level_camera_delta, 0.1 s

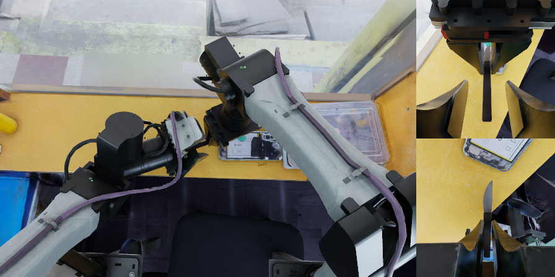R 11 601 164, -9 99 -5, 43 0 -90, 10. L -20 595 150, 82 41 39, 43 -1 -90, 49. Camera 703, 0 96 27, 100 0 0

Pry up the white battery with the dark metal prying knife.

R500500500500500500490 L502504502499500501461
